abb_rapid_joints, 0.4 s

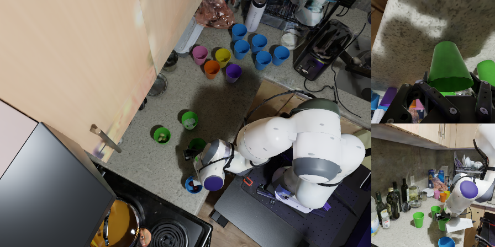R joints 11 10 15 -150 -86 145 144, 418 127 86, 44 -37 -82, 65 76 0, 78. Camera 285 389 1424, 17 -22 -96, -79 -61 0
MoveAbsJ [11.0,10.2,14.7,-150.1,-86.2,145.3,144.2], vmax, fine, tool0;
g_MoveTo 77.9;

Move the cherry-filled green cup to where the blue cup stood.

MoveAbsJ [11.2,-7.3,15.9,-156.6,-67.4,146.1,125.2], vmax, fine, tool0;
g_MoveTo 38.4;
